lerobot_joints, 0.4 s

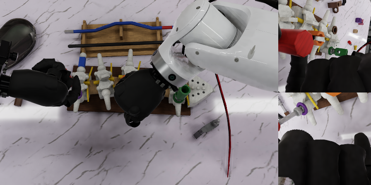R joints -24 -58 0 -90 -112 -47 -44, 346 13 123, 12 -2 -99, 41 -91 7, 43, tips -26 -113 211, -14 -165 206, -24 -125 103, -9 -127 94, 10 -120 89. L joints 65 -22 -44 -105 136 -11 59, 391 167 172, 59 -14 -79, -30 -95 -6, 26, tips -5 142 196, 0 168 188, -15 136 94, 0 135 82, 16 127 79. Camera 151 -2 700, 35 2 -93, 0 -100 -2
{"right_j1.pos": -24.5, "right_j2.pos": -57.8, "right_j3.pos": 0.0, "right_j4.pos": -89.6, "right_j5.pos": -112.0, "right_j6.pos": -47.0, "right_j7.pos": -44.4, "right_grip.pos": 45, "right_thumb_x.pos": -25.9, "right_thumb_y.pos": -112.9, "right_thumb_z.pos": 211.2, "right_index_x.pos": -14.1, "right_index_y.pos": -165.5, "right_index_z.pos": 205.7, "right_middle_x.pos": -24.2, "right_middle_y.pos": -124.9, "right_middle_z.pos": 103.2, "right_ring_x.pos": -8.6, "right_ring_y.pos": -126.9, "right_ring_z.pos": 94.0, "right_little_x.pos": 9.8, "right_little_y.pos": -120.1, "right_little_z.pos": 89.2, "left_j1.pos": 64.6, "left_j2.pos": -22.2, "left_j3.pos": -43.6, "left_j4.pos": -104.9, "left_j5.pos": 136.4, "left_j6.pos": -11.0, "left_j7.pos": 59.5, "left_grip.pos": 27, "left_thumb_x.pos": -4.9, "left_thumb_y.pos": 142.0, "left_thumb_z.pos": 195.8, "left_index_x.pos": 0.4, "left_index_y.pos": 167.8, "left_index_z.pos": 188.3, "left_middle_x.pos": -14.9, "left_middle_y.pos": 135.8, "left_middle_z.pos": 93.9, "left_ring_x.pos": 0.3, "left_ring_y.pos": 135.5, "left_ring_z.pos": 82.4, "left_little_x.pos": 15.9, "left_little_y.pos": 126.5, "left_little_z.pos": 79.4}

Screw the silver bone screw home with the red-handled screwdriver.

{"right_j1.pos": -24.5, "right_j2.pos": -57.8, "right_j3.pos": 0.0, "right_j4.pos": -89.6, "right_j5.pos": -112.0, "right_j6.pos": -47.0, "right_j7.pos": -44.4, "right_grip.pos": 48, "right_thumb_x.pos": -25.2, "right_thumb_y.pos": -113.3, "right_thumb_z.pos": 211.1, "right_index_x.pos": -13.8, "right_index_y.pos": -165.1, "right_index_z.pos": 205.5, "right_middle_x.pos": -24.2, "right_middle_y.pos": -124.9, "right_middle_z.pos": 103.2, "right_ring_x.pos": -8.6, "right_ring_y.pos": -126.9, "right_ring_z.pos": 94.0, "right_little_x.pos": 9.7, "right_little_y.pos": -120.1, "right_little_z.pos": 89.2, "left_j1.pos": 64.3, "left_j2.pos": -22.5, "left_j3.pos": -43.5, "left_j4.pos": -104.5, "left_j5.pos": 136.5, "left_j6.pos": -11.2, "left_j7.pos": 59.6, "left_grip.pos": 29, "left_thumb_x.pos": -4.6, "left_thumb_y.pos": 142.3, "left_thumb_z.pos": 195.6, "left_index_x.pos": 0.8, "left_index_y.pos": 167.1, "left_index_z.pos": 187.9, "left_middle_x.pos": -14.9, "left_middle_y.pos": 135.8, "left_middle_z.pos": 93.9, "left_ring_x.pos": 0.2, "left_ring_y.pos": 135.5, "left_ring_z.pos": 82.4, "left_little_x.pos": 15.9, "left_little_y.pos": 126.5, "left_little_z.pos": 79.4}
